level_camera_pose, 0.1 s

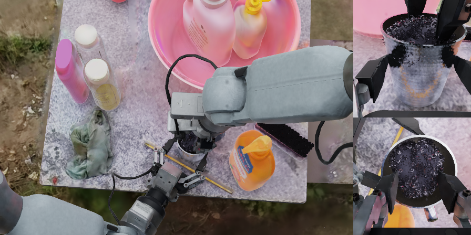R 41 1105 279, -17 99 0, 3 0 100, 43. L 37 1135 275, 51 24 83, 85 0 -52, 75. Camera 1191, 0 96 28, 100 0 0
R510776320483599500503500600043 L509784319551524583585500448075

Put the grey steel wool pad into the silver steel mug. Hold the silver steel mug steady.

R510777320483598501503500600057 L509784319551524583585500448033
